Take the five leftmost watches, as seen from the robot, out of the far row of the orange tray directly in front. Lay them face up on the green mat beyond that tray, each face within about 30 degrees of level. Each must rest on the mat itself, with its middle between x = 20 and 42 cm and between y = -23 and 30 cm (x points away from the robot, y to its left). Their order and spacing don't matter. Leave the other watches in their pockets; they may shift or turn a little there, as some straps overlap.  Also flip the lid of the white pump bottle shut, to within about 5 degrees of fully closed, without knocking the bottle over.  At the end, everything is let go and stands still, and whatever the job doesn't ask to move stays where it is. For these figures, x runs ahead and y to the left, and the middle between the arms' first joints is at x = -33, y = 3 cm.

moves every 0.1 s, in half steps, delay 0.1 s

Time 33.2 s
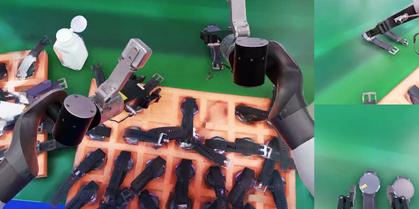C569 R538679369494568573600499509054e580630252 L496684334552565556574500432039e406638240

L504502498500500498467
L504502498500500500481
L502502498498502500481
L502502498498502500481
R495486490499504514509 L504476500498500498490
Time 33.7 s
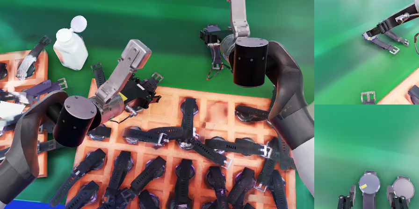C569 R538679369494568573600499509054e580630251 L496685334552564557574500433020e406638240

R492474479499506528509 L504452502495498494490
R491468473498508536506 L513444513486494483490
R491468471498510538500 L519448524481490474490
R491466471498510536500 L519454532479488470490
R491466469498508536500 L517460530477490470490
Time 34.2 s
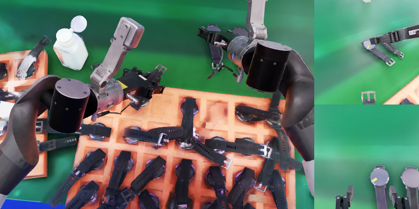C569 R535672364480566572596527502063e583634245 L498675336558564551576482438020e409639242

R491464471498508538500 L517462530477490470490
R493466471498510536500 L517462530477488470490
R493468471498510536500 L517464528477488470490
R489468469496508539500 L517464530477488470490e528502521
R491468471496510537500e482526460 L517464530477488470490e525498524
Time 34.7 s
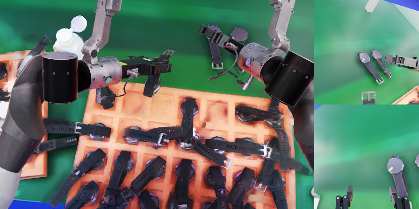C569 R532663356463558573581558494063e584639235 L503667341570557543572449453020e419642245

R491464471498510536500e478528458 L515464531477488470490
R487464469498508540500 L517464528477488470490
R489468471498510538500 L517466528477488470490
R489468471498510538500 L517464528477488470490e521492524
R487466469496508539500 L517464528475488470490e511488525
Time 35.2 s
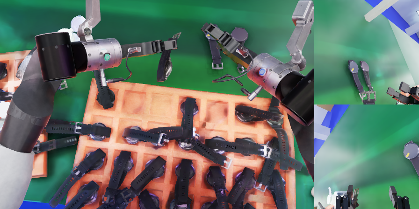C569 R529653349452545575556582487063e580645225 L508659348580546539557422474020e427643249

R489466469496508539500 L513468531477490472490
R489466471498510538500 L517468528477490470490
R489466469496510539500 L517466528475488470490
R489466469496510539500 L517464528477488470490e516492518
R491466471498510536500 L517464528477488470490e508490519
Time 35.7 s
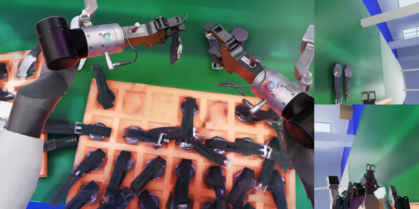C569 R527644341444529578524595481063e573649214 L513651354587532538535406499020e433642254

R489466469498508538500 L515472527475490474490
R489468471498508536500 L519468526477490472490
R491470473496508535500 L519462528477488470490
R494482484498506520500 L510478517486494481490
R498496496499502506500 L503490508497498494490e497496506
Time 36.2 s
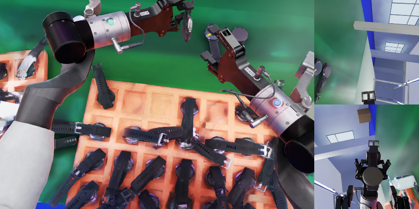C569 R524636334443514581492597478063e565651205 L517644360589519541511403521020e438640256

L498494504e488496505
L498496502
L500494502
L500494502
L500494502
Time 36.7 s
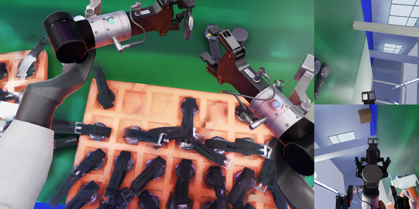C569 R524635334443514581491597477063e564651204 L517644360589519541510403522020e437640257

L500496502
hold
hold
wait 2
R490504517
R478508536
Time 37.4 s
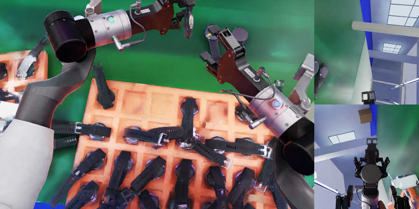C569 R524636334444514581491597477063e564651205 L517643360589518542510403522020e437640257

R466506544
R466504544e510496543
R470502539e518494540 Le486496503
R473504533 Le484496504
R484502518502500500460
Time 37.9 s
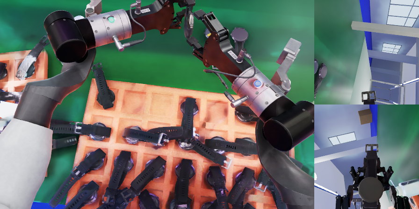C569 R518638345444514582490597477063e564651214 L517643360589518542509403522020e436640257

R492500505502500500460
R498502498500500500460
R498500498500500500460
R498498498500500500460
R498498498500498500460
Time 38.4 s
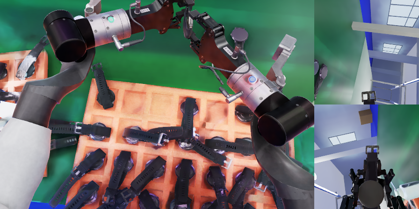C569 R516638346444513582490597478043e564650216 L517643361589518542510403522020e435639258

L500500498500500500514
L498500498500500500512
R504518504501498494490e529494505 L472498485500500502510
R511540509503496486490e539492508 L447496473501500506500
R512550515503492474490 L440510466506496521500
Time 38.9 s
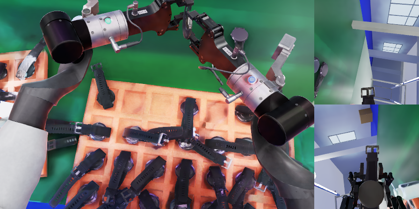C569 R516639346443514581493597479043e567650217 L514642358589519541511403522030e433640256

R508546519504490465490 L448516461511494533500
R504534522508490465490 L457522456510494537500
R504532522508490465490 L463524458510494537500
R504534520506488463490 L466524459512494537500
R504532522506488463490 L466524459512494537500
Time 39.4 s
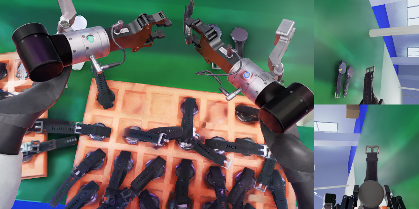C569 R517650351442527577524596485043e574647224 L502647349578540548538409515030e423643247

R504530522508488463490 L468524459510494537516
R502530522508488465490 L470524459510496537516
R504530522506490465490 L470524459510496537510
R504530522506490463490 L468524461510494537500e485506469
R504528522506488463490 L470524459512494535500e487504469
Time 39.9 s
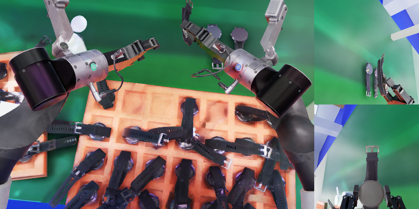C569 R518658356445540574555583495043e579642232 L494653339558559556567426509045e416643240

R502530522506488465490 L470524459512496535500
R504528522508490465490e499484530 L467526457510496537500
R504530520508490463490 L468524459510494537500
R500528520506490465490 L469526457510494535500
R498528522506488465490 L469526455510496535500
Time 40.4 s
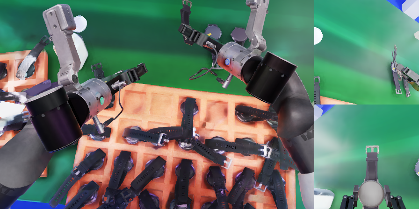C569 R518667361454552572579560507043e580638240 L485659330533568566587452507045e413644234

R500528522506488465490 L467528455508496537500
R502530522506488465490 L465528455508496537500
R500530522506490465490 L465530455510496535500
R500530522506490463490 L463532454510494535500e501508456
R500530520506488463490 L463532454508494535500e511512449
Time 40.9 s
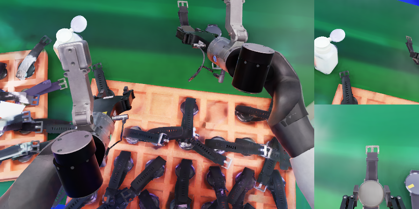C569 R518675366465561571593531519043e579633249 L475665320505567574598483508045e410644228

R502530520506488463490 L471532453505496530500
R502532520506490465490 L485520471502498516500
R500534520507490467490 L495510488e522512464
R501542514504494481490 Le528514463
R503546506501498494490 L498504498
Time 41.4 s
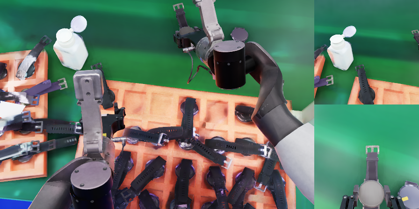C569 R518683371477565572596501529043e575629255 L471670313492564576600500510045e413646219

R506540499 L498502500
R502528498 Le525508471
R502514500498500500514 Le525510469
R502508500498500500513 L499506494
R504502500500502500511e496506496
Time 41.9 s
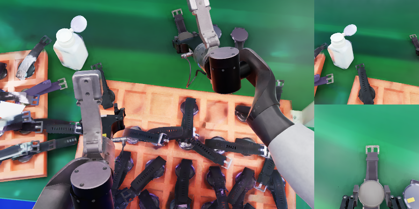C569 R518690371478566572595500530048e573629256 L470670313492565576599499511045e417648214

hold
hold
hold
hold
R503486492
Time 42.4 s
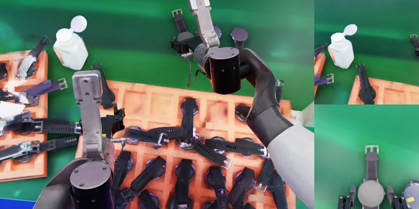C569 R519690371478565572596500529054e572630255 L470670313492565576599500511045e417648213

R505472485
R507468487 Le527506473
R505482493 Le535508466
R505486493 L502504496
R505486491
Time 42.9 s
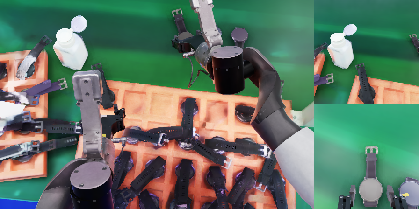C569 R519684368478566572596500529054e575630254 L470670313492565576599499511045e421649210

R505484493 Le533506470
R506488495 Le541506464
R506488495 L502506496
R505488493
R503486494 Le531502473
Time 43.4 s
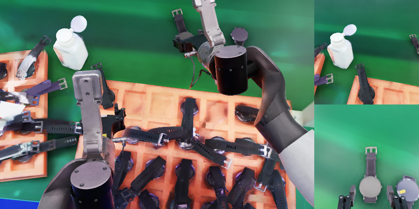C569 R520681367478566572596500529054e577630253 L471670313492565576599499511045e425649206

R504492498 Le529502473
R504496500 L500506496
hold
hold
hold
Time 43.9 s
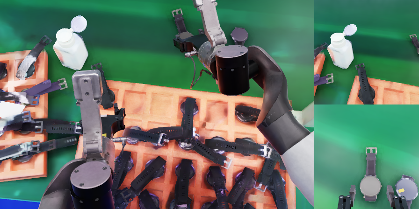C569 R520680366478565572596500529054e578630252 L470670313492565576599499511045e428650204

hold
hold
hold
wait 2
L493508527500496500500
L488516556498492500500
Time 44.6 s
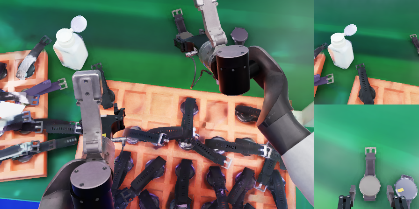C569 R520680366478565572596500529054e578630252 L470671314492565576599500511045e429650204

L489510551500492500500
L489510553500492498500e536508533
L486516564498490498500e539508542
L485516566498488500500
L485518566500490500500
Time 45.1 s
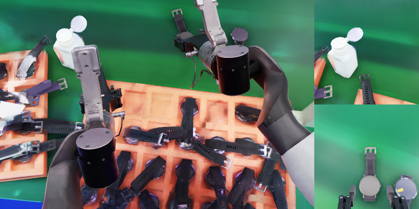C569 R520680366478565572596500529054e578630252 L467675327486567573598500519045e436652213

L485522568500490498500
L489516549500492498500
L493520533
L495534529
L492532519
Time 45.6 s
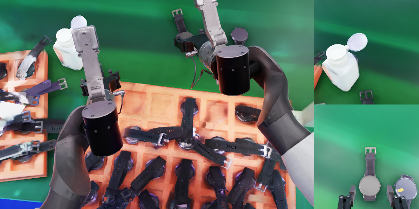C569 R520680366478565572596500529054e578630252 L465682339483567572597499524045e439652223

L495520509
L498508504500500502460e485498512
L500506500498500502460e485498510
L502504500498500500467
L502502500500500500481
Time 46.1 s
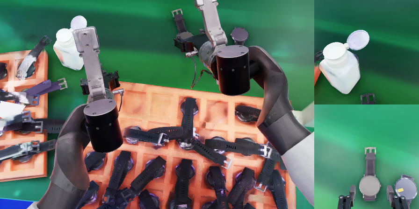C569 R520680366478565572596500529054e578631252 L463685341481567572597500525020e437652225

L502502500500500500481
L502502498500500500481
R501488490497504514509 L506478499500502496490
R502474480495508527509 L508456501497502494490
R506468475493512533506 L519444512498502480490
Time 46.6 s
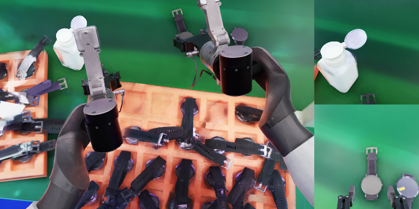C569 R520678365475565572596507527059e579631250 L465684340483568571597499524020e438652226

R503466474492512537500 L538444522499504466490
R503466474492512539500 L541448526498504462490
R505464473492512537500 L541452524498504462490
R505466473494512537500 L539454524498502462490e501494530
R505466473494512537500 L539456524498502462490e492494535
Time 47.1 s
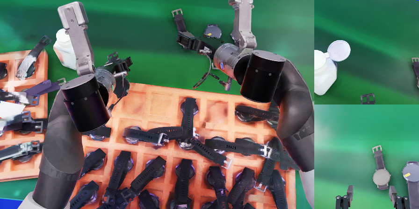C569 R521668358462559571590540516063e583636241 L476674344509573568593470520020e443651229

R505468471492512537500 L531458527499504466490
R505464471492512537500 L537462524496504464490
R505464473492512537500e485526455 L539462524496504462490
R505466473494512537500e479526456 L541460524496504462490e481490534
R501466472492512537500 L539462524494504464490e467490536
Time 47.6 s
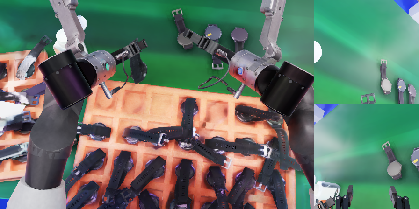C569 R522659351451550572573568503063e582641231 L488665348538568563578440518020e445650236

R503466472492514537500 L531466525497504468490
R501462474494514539500 L537464524496504464490
R501466472492512539500 L538464522494504462490
R503466474492512537500 L541462524496504462490e481488528
R503464474492512537500 L541462524496504462490e471488529
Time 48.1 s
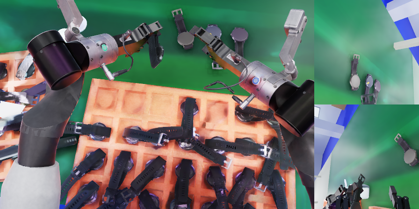C569 R523650344444537574546589491063e577646221 L499656353562554557555418518020e444647243

R503464472492512537500 L532470523495504466490
R503466474492512537500 L538466522494504464490
R503466474492512539500 L542464522496506462490
R503466474492512539500 L542464522496506462490e491486529
R503468474494512535500 L540466522494504464490e487484529
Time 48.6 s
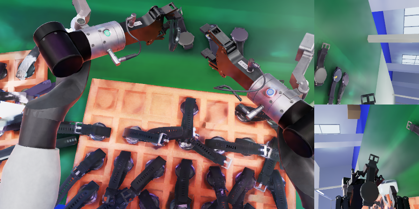C569 R524640338442523578512597481063e571650211 L511648358580531551524405520020e443645248

R503468474493512533500 L536472522495504468490
R500482484496508521500 L524480514498504480490
R500494496499502506500 L509490505499502494490
L498494504
L498494504
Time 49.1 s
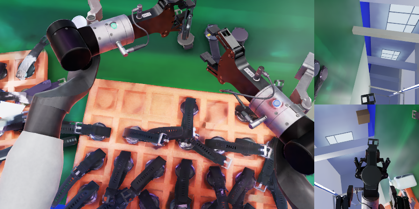C569 R524635334444516581493597477063e565651205 L517644360586518547507403523020e443643253

L498494504
L498494502
L500496502
hold
hold
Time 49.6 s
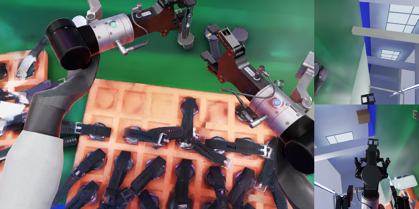C569 R524635334444515581493597477063e565651205 L517643361586517547507403523020e443643253

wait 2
R488504517
R475508533
R466506540
R466506540e506498540 Le472498505
R470504537e514496539 Le468496505
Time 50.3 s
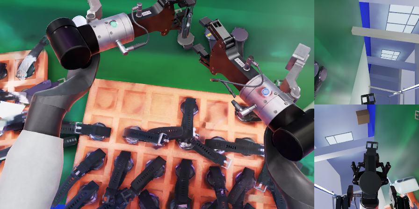C569 R520637340444516581493597477063e563651210 L517643361586517547507403523020e442643253

R473506533 L496504498
R484502520500500500460
R493500507500500502460
R496500500500500500460
R498500498500500500460
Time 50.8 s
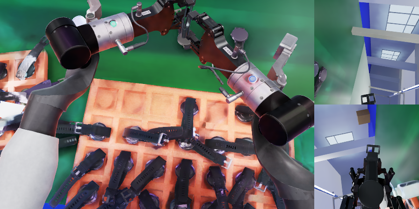C569 R516638346444515581493597477043e564650216 L517643361586518547507403523020e440642254

R498500498500500500460
R498500498500500500460
L500500498500500500514
L498500498500500500512
R496520500503496494490e526496503 L474496487500496502509e468506485
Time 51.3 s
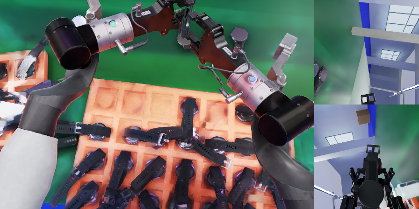C569 R516638346444515581493597477043e565650216 L517643361586517547507403522025e438642253

R494540503505494485490e535494504 L447496477498494502500e453512469
R497552508505490473490 L438504482497482510500
R495550513507486467490 L439498498500468516500
R498548516506486463490 L446490502500464516500
R490530517508486465490 L452504499498466516500
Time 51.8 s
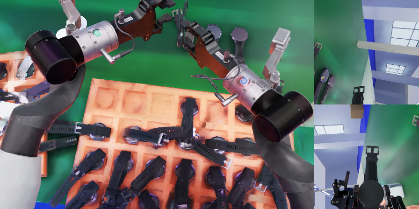C569 R514647347440522577514598482043e571648220 L505643358575525561512404526031e432646245

R490528517510486465490 L458506500498466516500
R490530517510484465490 L460506502496466517500
R490530517508484465490 L464506502496466517540
R490528517508484465490 L462506502498466516540e501504490
R490526517511484467490 L464508502498468516528e499502494
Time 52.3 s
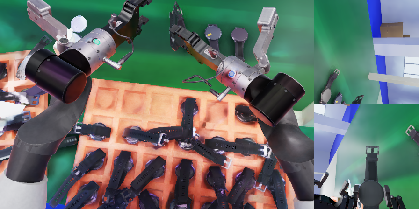C569 R510655350440536571545589494043e577644229 L492644360547537580518407533052e434649238

R492528517511486467490 L460512502496468519509
R492528517510486465490 L460512500496466517500
R490528517510484465490 L462512500498466516500
R490526517508484465490 L462516500498468516500e505496512
R492528517508484465490 L460522502496468517500e502494518
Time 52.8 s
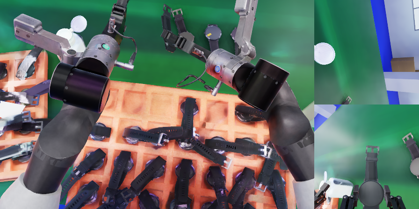C569 R507663354443548567571570510043e579640238 L481648360513545588521411541070e437649238

R492526519510484465490 L452526503496466519500
R492528517510486465490e489484533 L452532501496466517500
R490526517508486465490e485484532 L458534498497470514500
R484526516509484467490 L460532498497472514500e508494517
R486526518511484467490 L480520498497484508500e498494518
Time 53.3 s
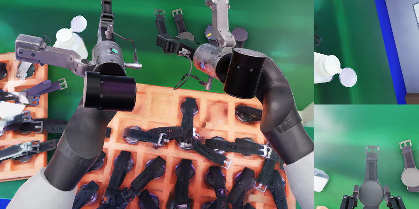C569 R505671358452559564587543525043e577635247 L468655360480546586520416550070e440648241

R488528517509484467490 L494504503
R488528517508484465490 L496498502
R490528517510486465490 L496500500
R488532515509486467490
R488534515509486467490
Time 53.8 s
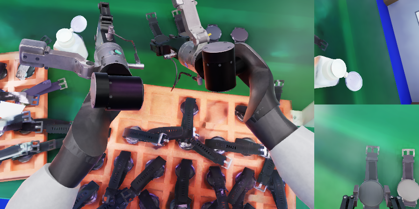C569 R502680362463567564591512540043e574630255 L467656360475547585521417552070e439647243

R493538511506490479490 Le487496509
R496544504501496494490 Le487496511
R506538503
R502526500
R502514500500500500514
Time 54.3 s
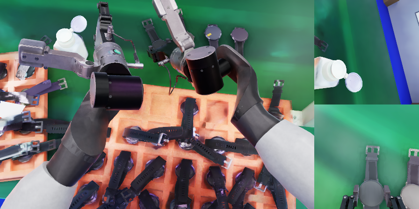C569 R501688364467569565589500545043e569628258 L467656360475546585520417552070e438647244

R502510498498500500513
R502506498498500500511
hold
hold
hold
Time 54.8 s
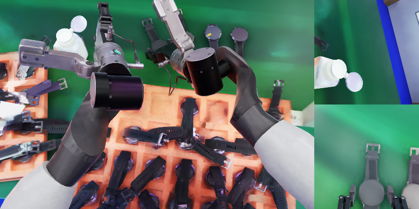C569 R501690364467569564589500546054e569628258 L467656360475547585520417552070e438647244

hold
R505486491
R509472487
R509468489
R505482493
R505486493
R507484493
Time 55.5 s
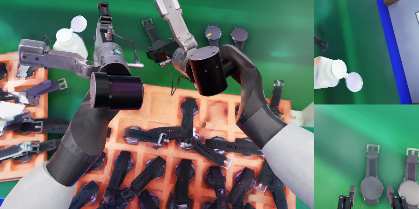C569 R502685361467569564589500546054e572628257 L467656360475547585520417552070e438647244

R506484495
R506486495
R505486493 Le493496507
R506486495 Le491496507
R504486496
